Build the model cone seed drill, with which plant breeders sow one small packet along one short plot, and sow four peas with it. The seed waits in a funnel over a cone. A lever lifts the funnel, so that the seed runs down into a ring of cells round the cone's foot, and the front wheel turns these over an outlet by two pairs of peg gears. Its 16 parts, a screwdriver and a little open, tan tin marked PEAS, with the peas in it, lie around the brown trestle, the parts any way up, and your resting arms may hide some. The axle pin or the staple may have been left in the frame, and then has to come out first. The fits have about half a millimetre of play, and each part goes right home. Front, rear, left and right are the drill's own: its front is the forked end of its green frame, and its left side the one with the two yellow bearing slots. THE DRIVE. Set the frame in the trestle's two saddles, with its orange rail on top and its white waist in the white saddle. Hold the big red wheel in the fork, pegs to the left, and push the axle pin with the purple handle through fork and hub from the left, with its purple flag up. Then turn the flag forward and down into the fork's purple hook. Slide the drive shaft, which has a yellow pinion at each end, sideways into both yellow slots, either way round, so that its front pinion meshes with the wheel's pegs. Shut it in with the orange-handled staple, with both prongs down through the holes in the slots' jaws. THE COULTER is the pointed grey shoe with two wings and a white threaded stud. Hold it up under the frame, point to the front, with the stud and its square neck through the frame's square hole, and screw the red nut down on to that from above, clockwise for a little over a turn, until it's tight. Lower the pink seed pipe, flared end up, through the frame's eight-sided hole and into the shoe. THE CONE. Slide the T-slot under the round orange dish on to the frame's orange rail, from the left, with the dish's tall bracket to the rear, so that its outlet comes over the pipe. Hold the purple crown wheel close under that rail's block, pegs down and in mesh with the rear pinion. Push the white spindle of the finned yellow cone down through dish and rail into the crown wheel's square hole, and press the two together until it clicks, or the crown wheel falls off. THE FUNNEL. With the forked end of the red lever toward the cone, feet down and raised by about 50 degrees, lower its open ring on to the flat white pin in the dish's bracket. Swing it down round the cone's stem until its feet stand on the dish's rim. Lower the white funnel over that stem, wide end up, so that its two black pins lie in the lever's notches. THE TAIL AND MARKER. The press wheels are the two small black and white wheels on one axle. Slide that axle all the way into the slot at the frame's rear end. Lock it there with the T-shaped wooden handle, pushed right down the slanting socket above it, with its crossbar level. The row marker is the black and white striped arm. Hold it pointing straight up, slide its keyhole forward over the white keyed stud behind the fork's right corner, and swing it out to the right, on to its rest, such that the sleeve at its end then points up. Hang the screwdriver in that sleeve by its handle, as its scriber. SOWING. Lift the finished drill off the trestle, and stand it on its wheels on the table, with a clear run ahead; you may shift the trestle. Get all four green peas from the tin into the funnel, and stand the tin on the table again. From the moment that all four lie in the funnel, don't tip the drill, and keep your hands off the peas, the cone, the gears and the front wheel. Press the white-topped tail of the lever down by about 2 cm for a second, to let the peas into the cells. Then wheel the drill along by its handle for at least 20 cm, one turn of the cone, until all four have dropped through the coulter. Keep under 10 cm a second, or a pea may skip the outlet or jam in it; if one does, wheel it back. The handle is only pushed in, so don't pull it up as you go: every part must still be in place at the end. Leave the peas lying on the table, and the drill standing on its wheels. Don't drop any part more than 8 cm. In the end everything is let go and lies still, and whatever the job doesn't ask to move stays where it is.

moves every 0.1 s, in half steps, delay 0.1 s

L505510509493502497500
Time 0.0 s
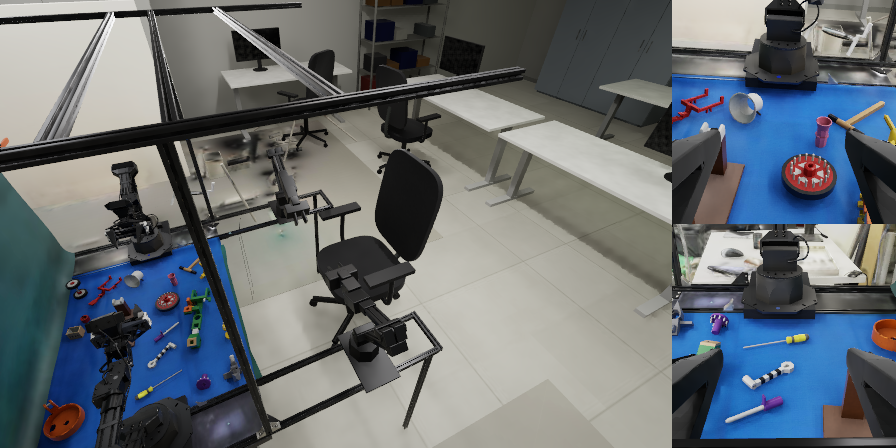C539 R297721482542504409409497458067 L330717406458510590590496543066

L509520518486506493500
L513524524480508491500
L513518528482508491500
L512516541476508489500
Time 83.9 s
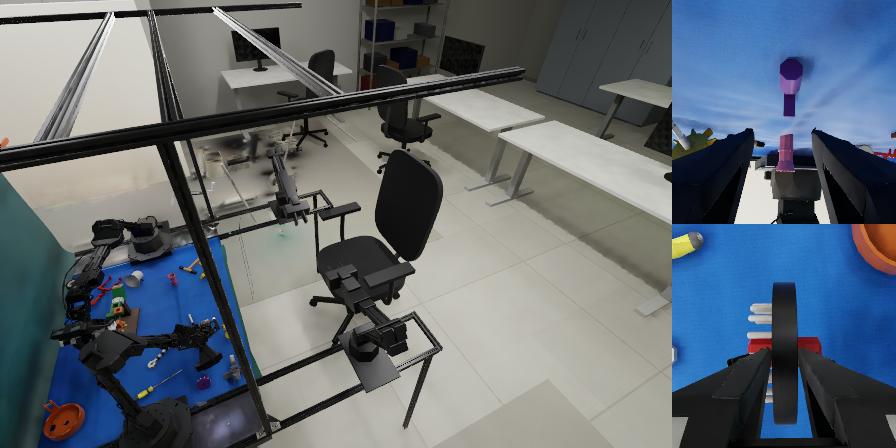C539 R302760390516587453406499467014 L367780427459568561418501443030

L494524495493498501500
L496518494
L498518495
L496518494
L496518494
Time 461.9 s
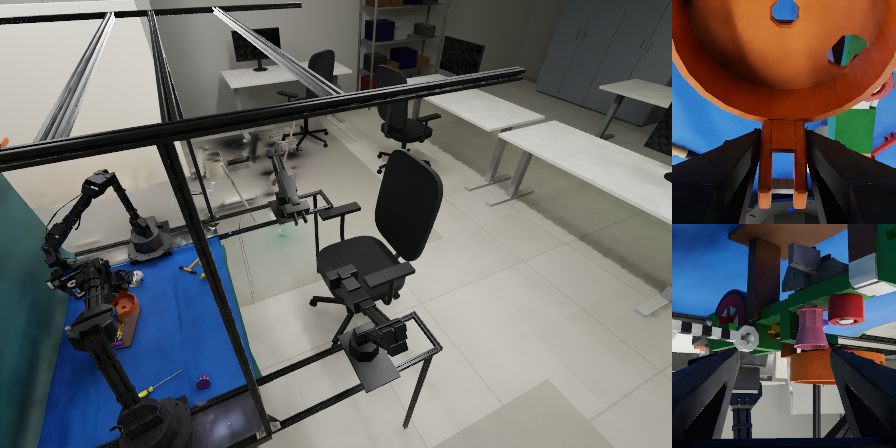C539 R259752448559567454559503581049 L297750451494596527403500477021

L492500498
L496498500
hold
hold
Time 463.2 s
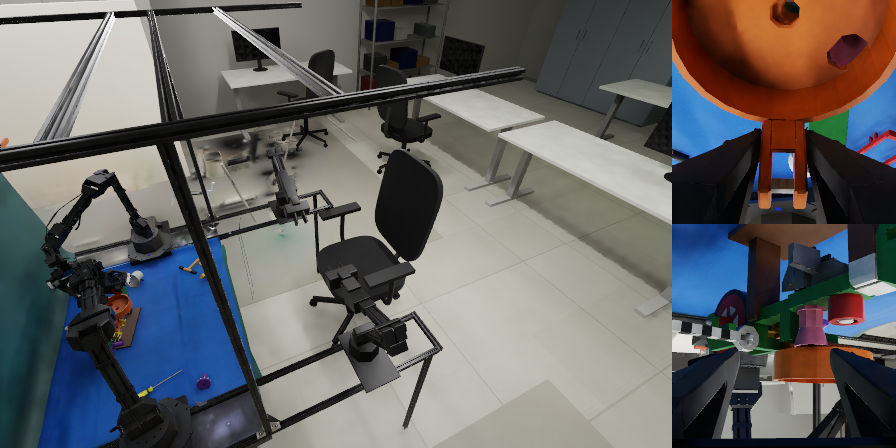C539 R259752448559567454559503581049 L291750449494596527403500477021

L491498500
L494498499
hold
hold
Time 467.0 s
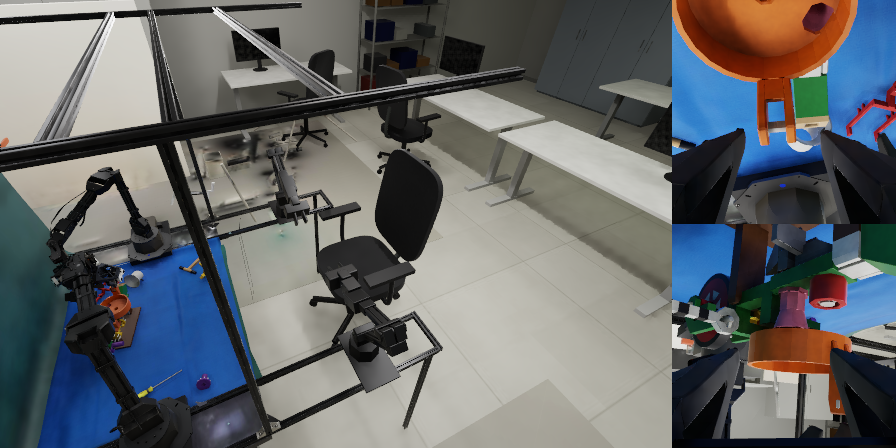C539 R265748450558568454555509583049 L290739447489596527401492486040

R569462532485488517500 L503470499496520522500
R572468539485486517495 L500466500496520522500
R573476543484486519495 L503470499493520523500
R572480545483486518500 L501470498493520523500
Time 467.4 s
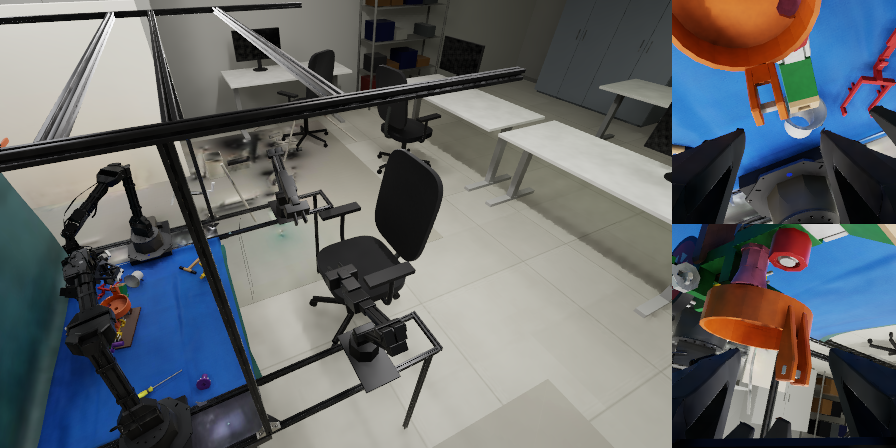C539 R278741457553570452546524586045 L289732445479594526402478499040

R569486546480486519495 L498466499495520524500
R571494547480486519500 L496466500494520526500
R565498544481488517500 L496470500494518526500
R565508544479486517500 L497468501494518526500
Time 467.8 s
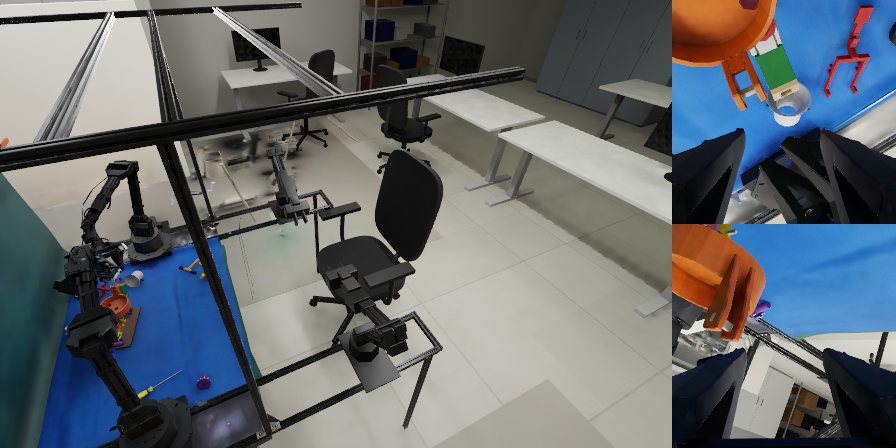C539 R290739464550569448537537585041 L288726445469591527406466509040

R567516545476484518500 L496466500493520528500
R561518540480484515500 L496474500491518524500
R560522542480484515493 L494474499491518524500
R560530542478482514493 L493474501492518527500
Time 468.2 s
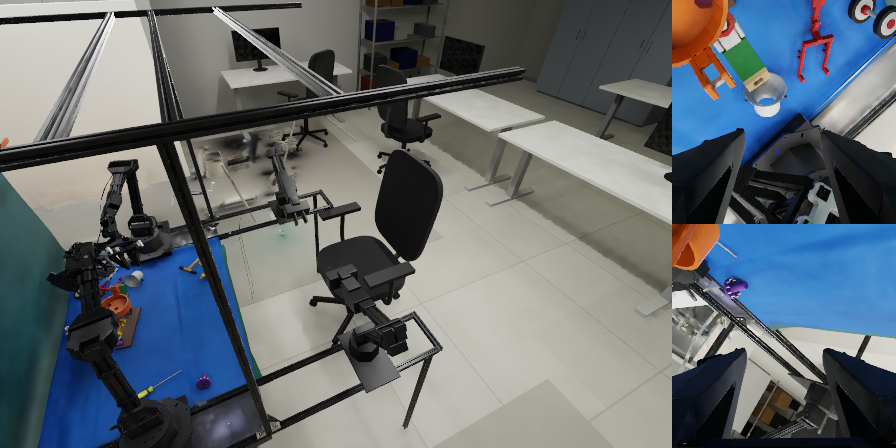C539 R303741473549566443524552582038 L286718444457586529415451521040

R557528538479482512500 L493472501493518525500
R555532539480482510500 L494474504492518527500
R554536541479480512500 L492474503489518528500
R550538539481480511500 L494476504490516526500
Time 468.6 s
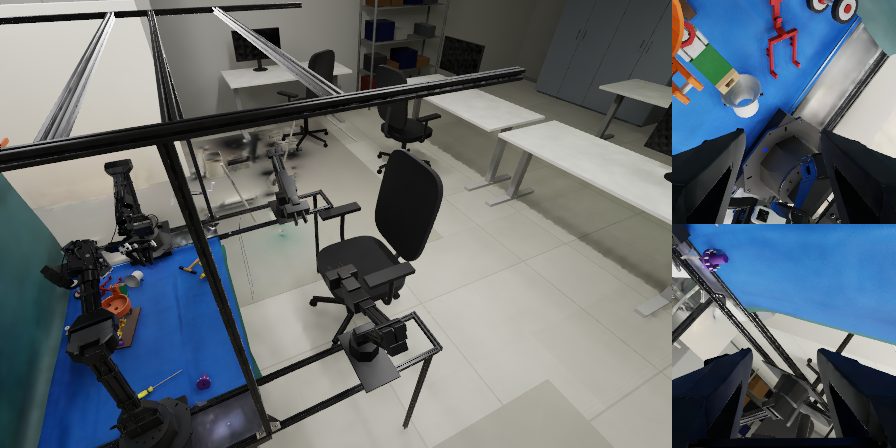C539 R312744479551562441514562577035 L284711443448580531425440528040

R551538542481480511494 L494476504490516526500
R552542544482478509494 L492472503489518528500
R550542544482476509500 L494476504490516526500
R547546546484476510500 L493476506490516526500
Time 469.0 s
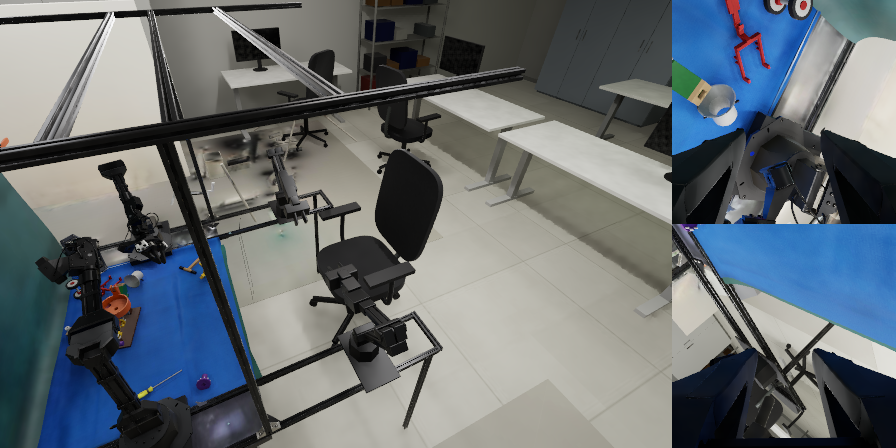C539 R321750487556558440502571570029 L283704443439572533438430537040

R545548550484476510500 L492474507488518530500
R541546548484476510500 L494478508487516527500
R541546553487474509500 L496476509487516527500
R540548556484472510500 L496474509486516529500
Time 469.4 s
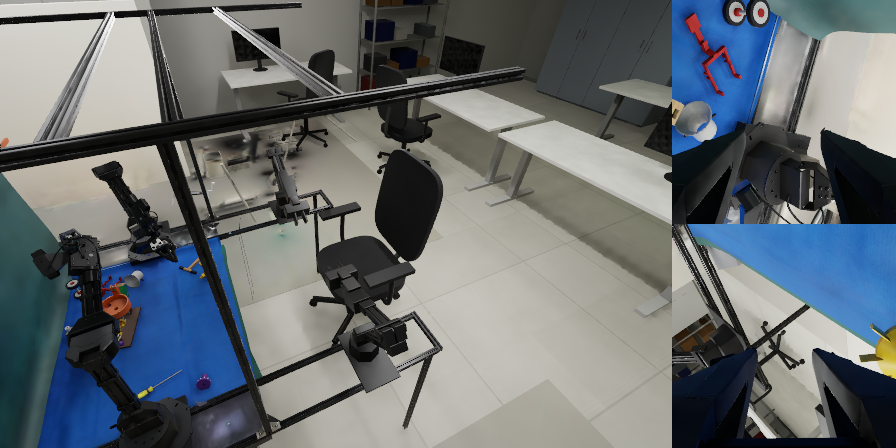C539 R330756497562554444490577563029 L281696442430562536455423545040

R536546555487472509500 L498478510487516527500
R534544560488472507500 L498476510488516530500
R530548563487470509500 L497476512486516531500
R526546561489472508500 L499480513487514527500
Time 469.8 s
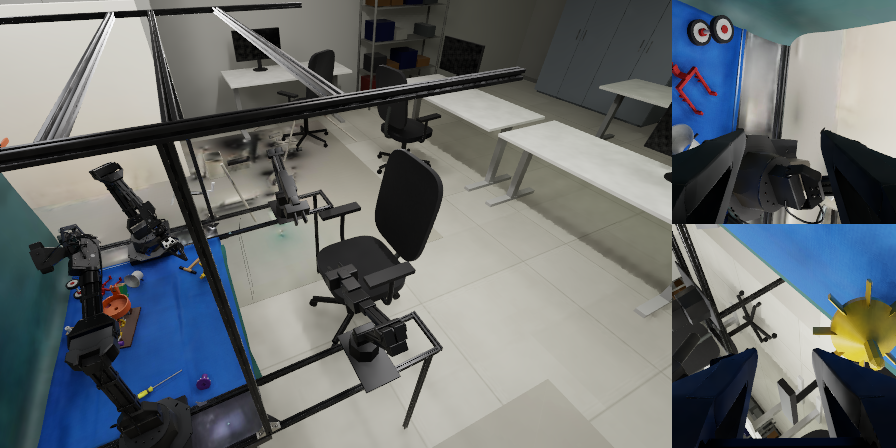C539 R336762506568553449479581555029 L279690442424552539470419551040

R515556558494474513500 L499476515486516531500
R505566555496476518500 L501466516483520536500
R500550538498482514500 L504464520481522540500
R499528522498490508500 L508464521480522542500
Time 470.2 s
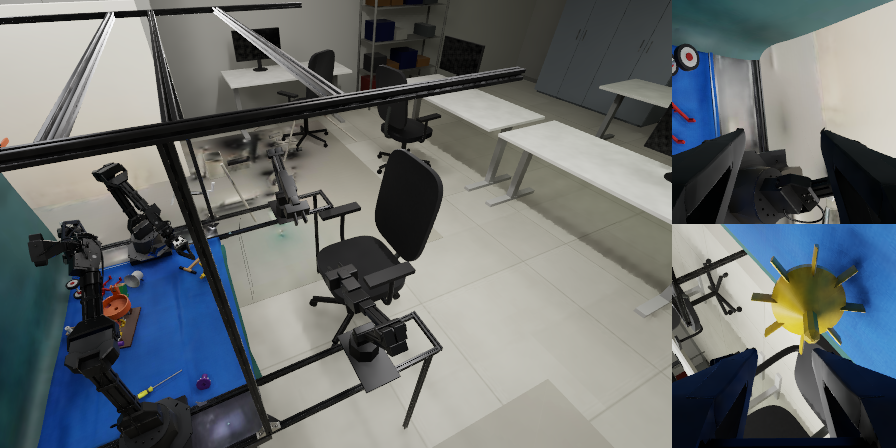C539 R339770515571555457467581549029 L279682443419540543490419557040

R497514507497496505500 L509468522480520542500
R496512505 L512470526479520541500
R497510505498496504500 L514472527479522541500
R497510505498496504500 L518474528477522540500
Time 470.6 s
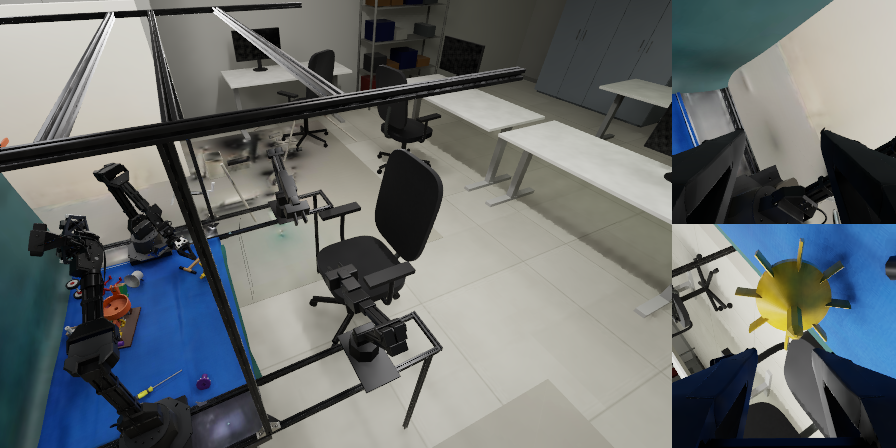C539 R339772516571556458465580548029 L279673444416524549516425564040

R497508505 L520480532477520540500
R498506504 L524484533477520540500
R499504502 L528490535475522539500
L529492536475522539500
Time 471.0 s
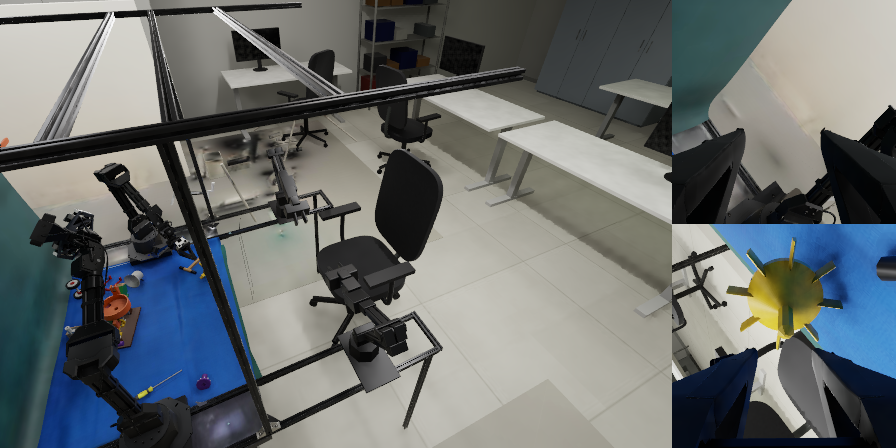C539 R339773517571557459463580548029 L283665448419509558542441569040

L532496535476522537500
L536500537476522537500
L539506540476522537500
L541508539474522536500
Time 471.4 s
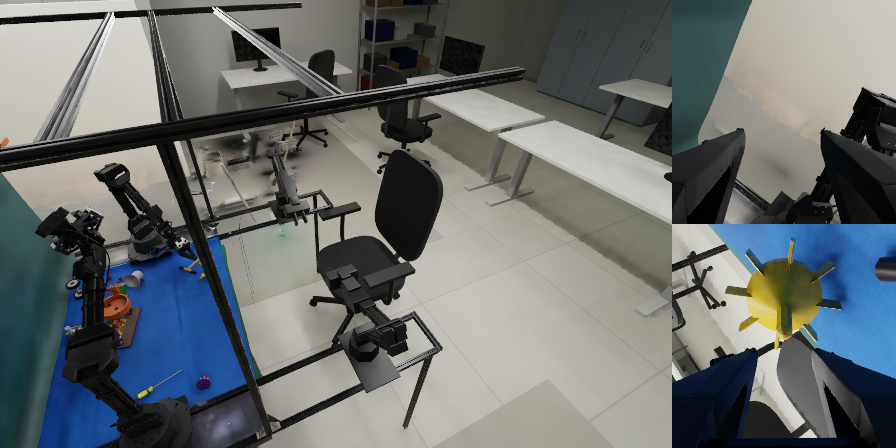C539 R339773517571557459463580548029 L287661451424499565559458569040

L543516540474522536500
L545518541474522536500
L547526542472524536500
L549530541472524536500
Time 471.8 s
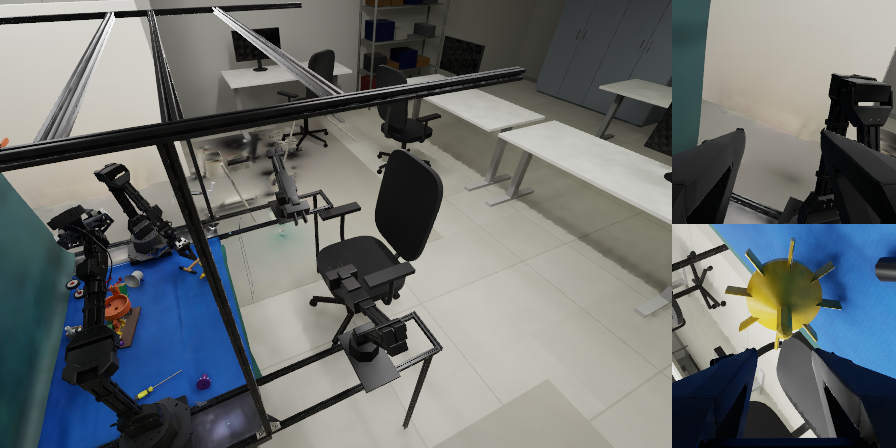C539 R339773517571557459463580547029 L293659455433492574574482565040

L548534538474522532500
L546536535476520526500
L538536531481516522500
L531534528483514516500
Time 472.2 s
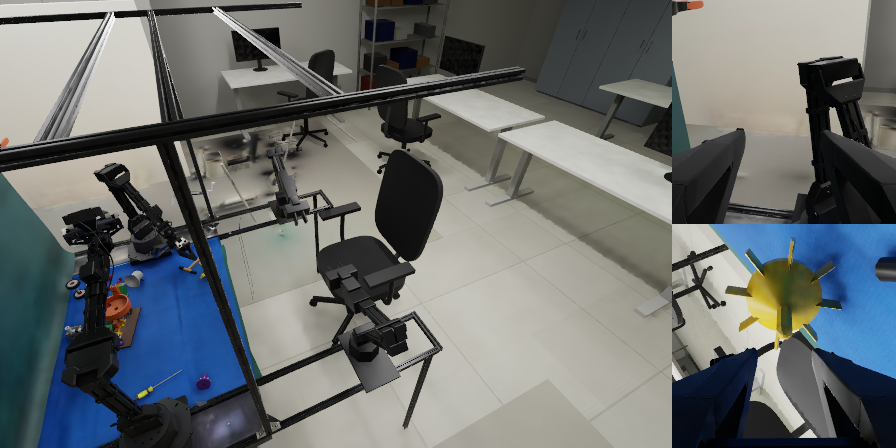C539 R339773517571557459463580547029 L300660459444489582582505557040

L526536524485512513500
L523534522487510509500
L521534521488510507500
L523534522488510507500
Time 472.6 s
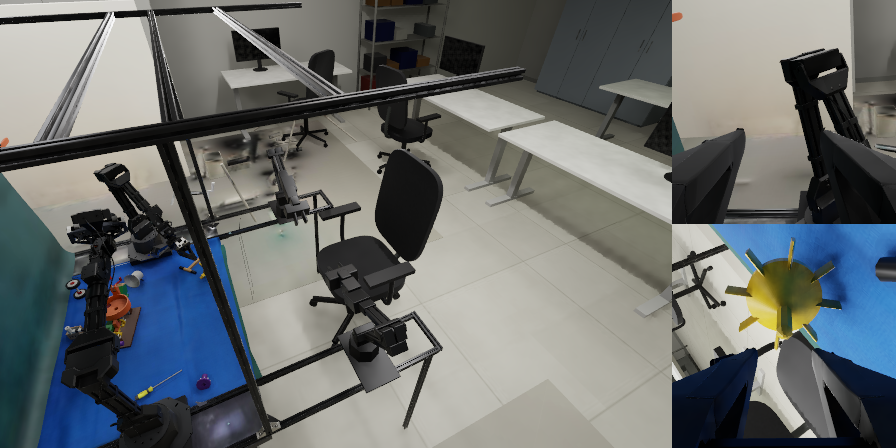C539 R339773517571557459463580547029 L304661460449489585584515552040

L521534521488510507500
L517532519491508505500
L514530518493506501500
L510528516494504499500
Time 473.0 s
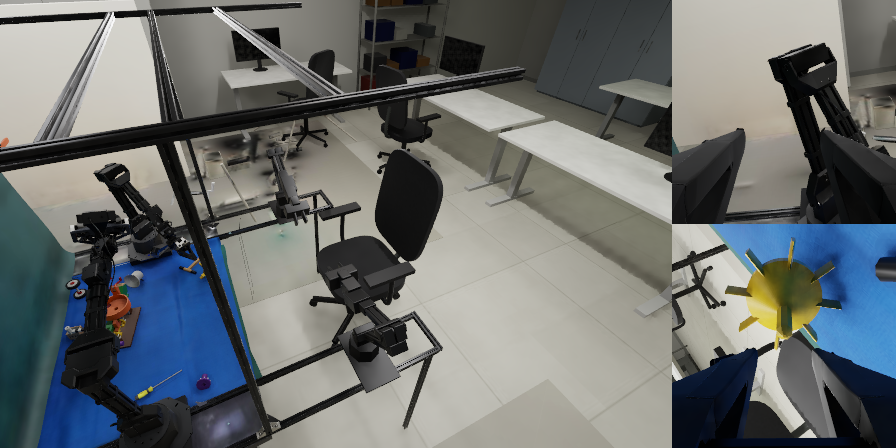C539 R339773517571557459463580547029 L306662461452490587585522549040

L508528515495504497500
L508526515495504497500
L507526514495504497500
L505522513
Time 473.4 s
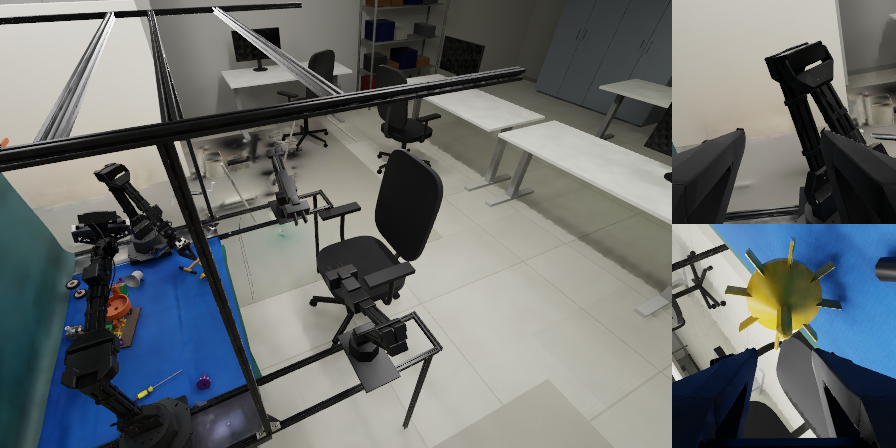C539 R339773517571557459463580547029 L307663462453491588585522547040

L499518511
L498514508
L498512508
L500508504
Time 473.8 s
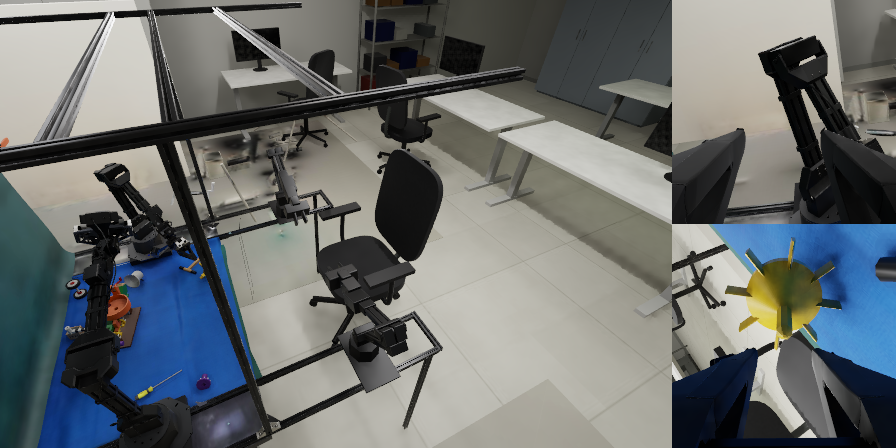C539 R339773517571557459463580547029 L307664463454492588586522547040

L501504503
hold
hold
R497500501 L519512507492508512500
L536524513484514524500
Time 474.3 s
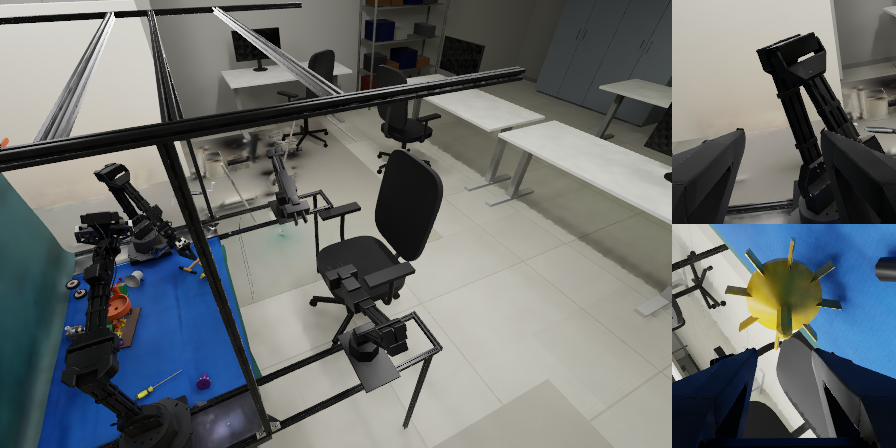C539 R339773517571557459463580547029 L307666463455493589586523546040

L550532515479520530500
L554534512479522530500
L554536508479524530500
L555536501479524530500
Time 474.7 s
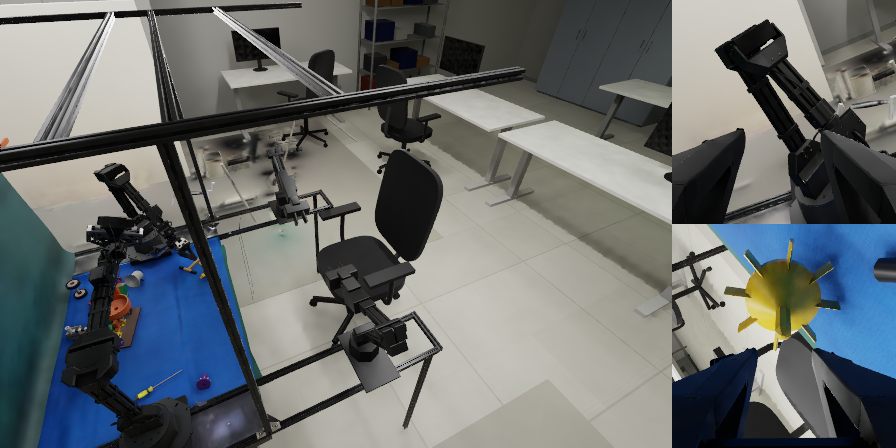C539 R339773517571557459463580548029 L317674468468499595584545529040

L555536497479524530500
L558536494479524530500
L559540492480526528500
L558542490481526526500
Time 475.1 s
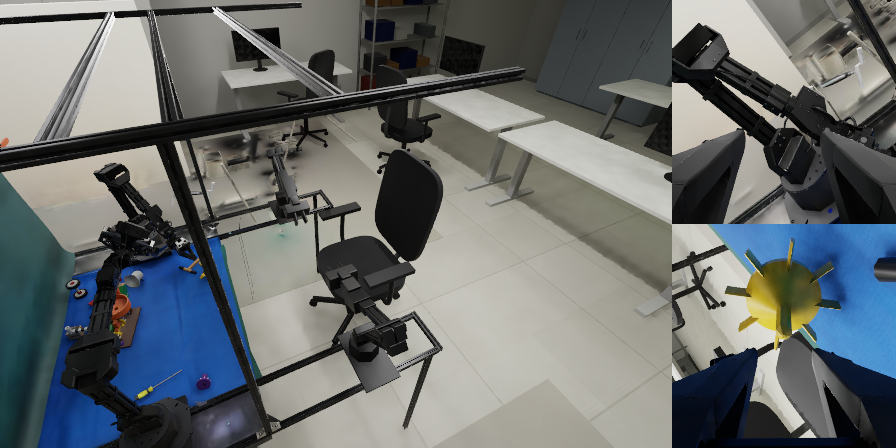C539 R339773517571557459463580548029 L327684469483509598577563508040

L555546486483526527500
L556548484483524527500
L553548481482524525500
L555550477482526525500
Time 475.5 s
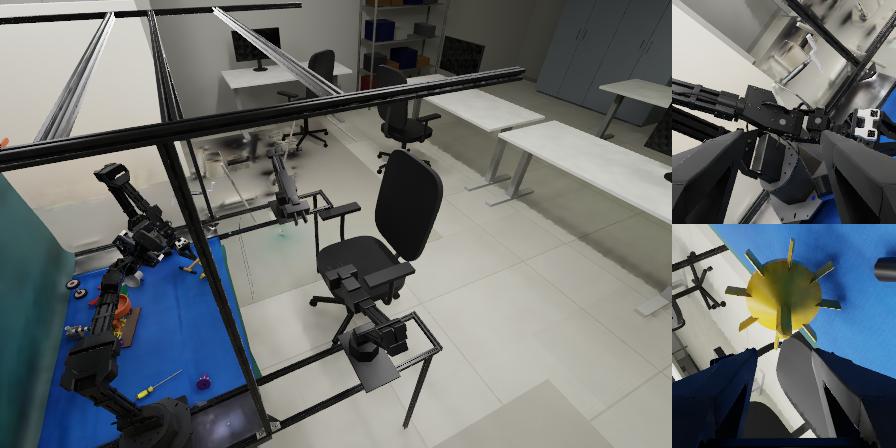C539 R339773517571557459463580548029 L335693468495519598566574489040

L535528481488518516500
L534530480489516515500
L540540477487520518500
L532528480491516514500
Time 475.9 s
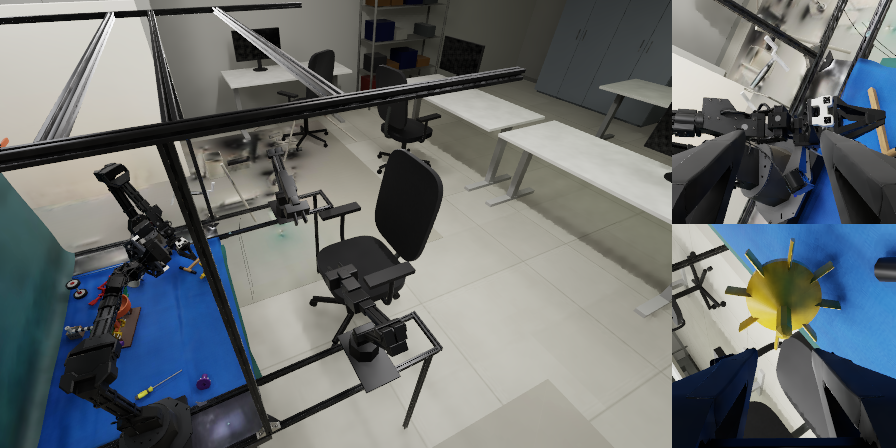C539 R339773517571557459463580548029 L343704464506530595551581471040

L533530478490518513500
L538538471488520516500
L531530477490516513500
L532534473489518515500
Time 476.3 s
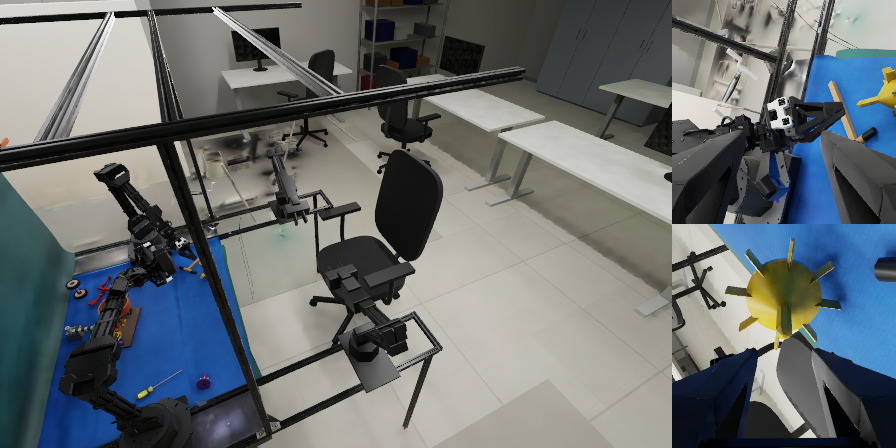C539 R339773517571557459463580548029 L349711461514538591541582459040

L535542468488522516500
L528534473491516514500
L530536470490518513500
L535542463487522514500
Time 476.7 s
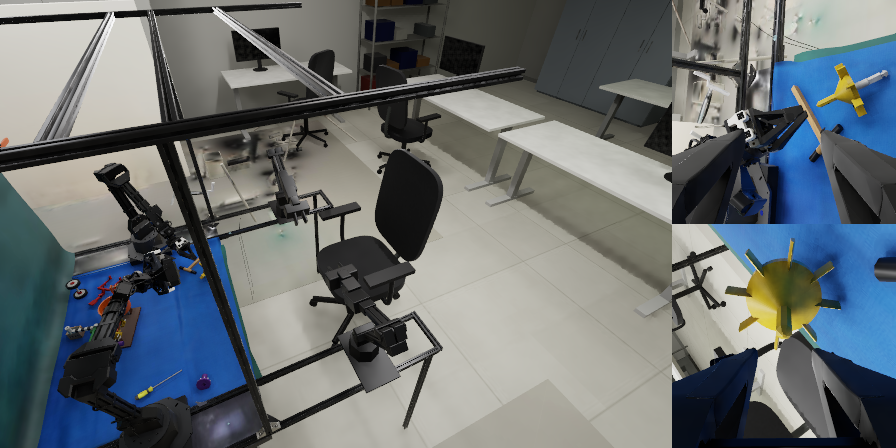C539 R339773517571557459463580548029 L355719457520547586526582449040

L528534469490518511500
L530538465490518513500
L532544460487522514500
L527534466490518511500
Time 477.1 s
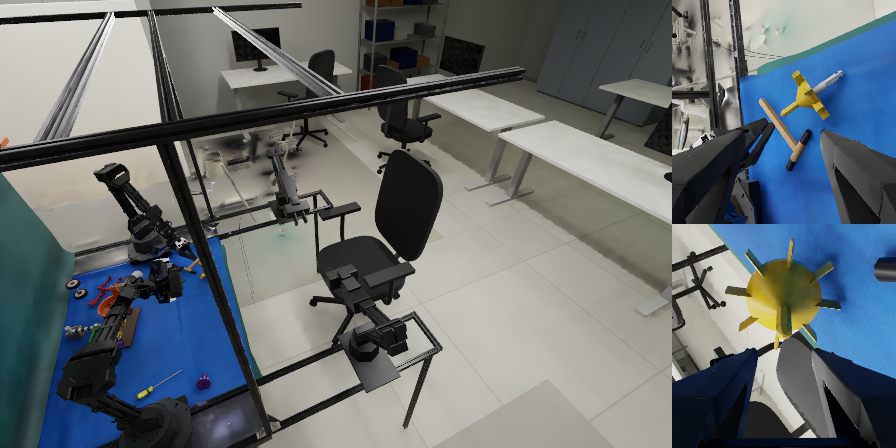C539 R339773517571557459463580548029 L360727451526556579511579440040

L525538461488520512500
L528544454487522514500
L525536461490520511500
L524538458490520511500
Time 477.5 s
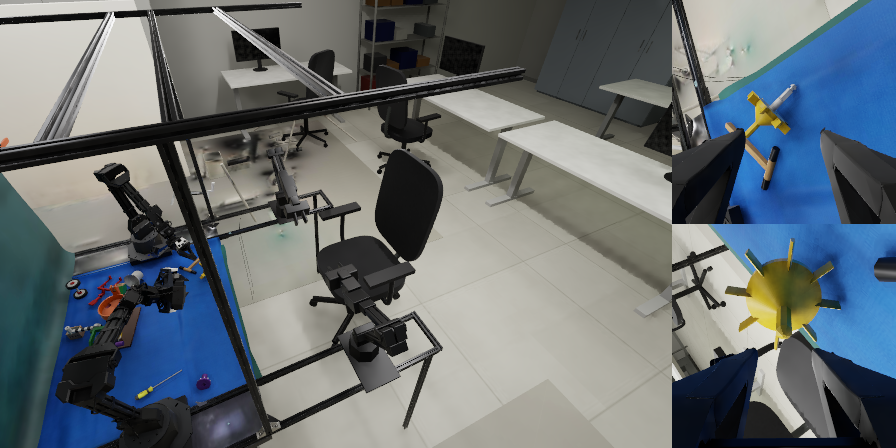C539 R339773517571557459463580548029 L365737443532566568493573433040

L527542453487524514500
L521536459489518510500
L521538455489520510500
L523542447488524512500
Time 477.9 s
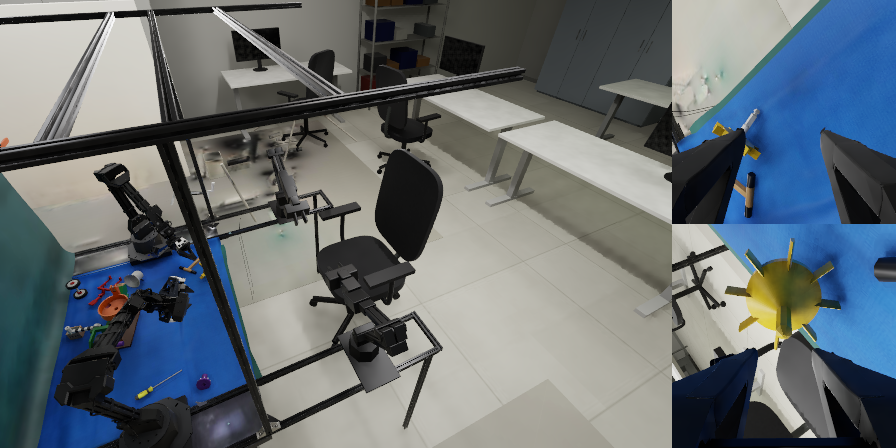C539 R339773517571557459463580548029 L369743437535572560480568430040

L520536454490520511500
L520536452489522510500
L519542445488526512500
L518534453489522508500
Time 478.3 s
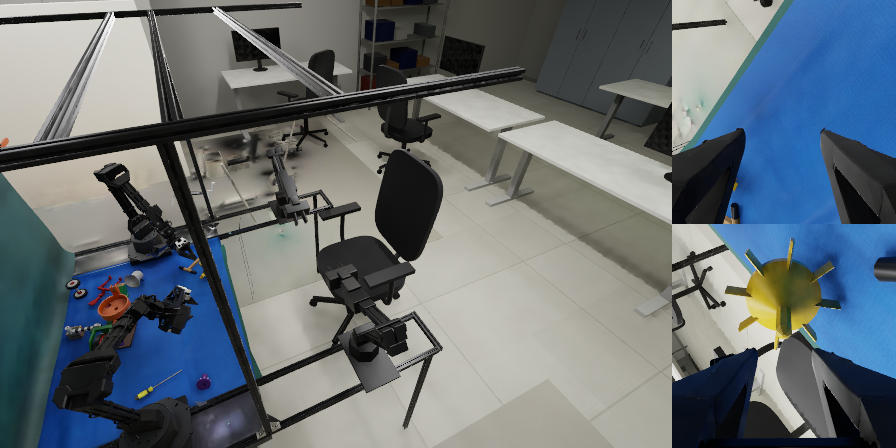C539 R339773517571557459463580548029 L373752427537580547461560430040

L516536448489522508500
L517540441488526512500
L515534450489520508500
L515536445489524508500
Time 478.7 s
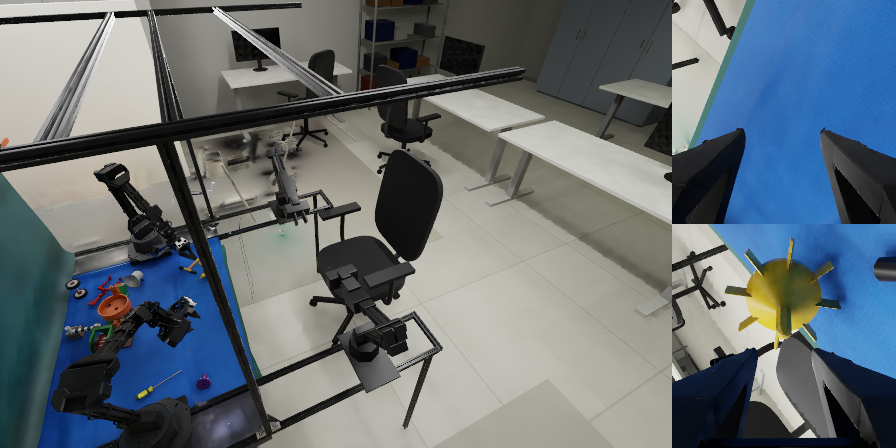C539 R339773517571557459463580548029 L375757419538585538449553433040

L512540437489528510500
L510532450489522508500
L510532445489524508500
L510536436489528510500
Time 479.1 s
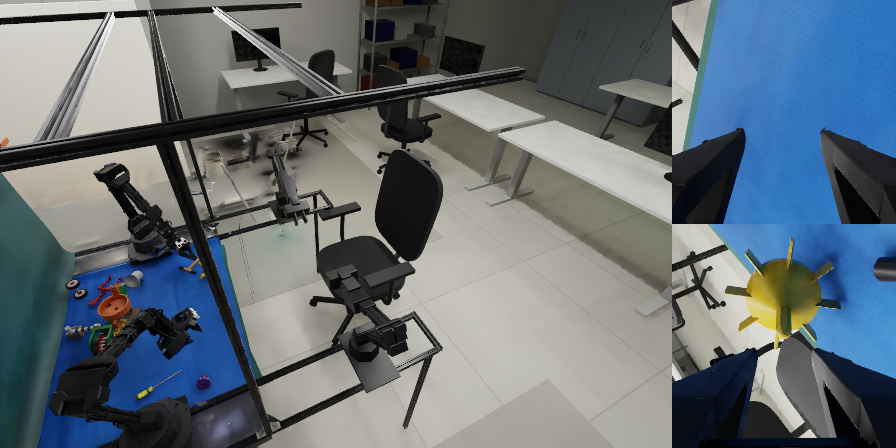C539 R339773517571557459463580548029 L377763410537589527435546439040

L507530448489522508500
L507532443489524508500
L505536438489528510500
L505530447490522506500
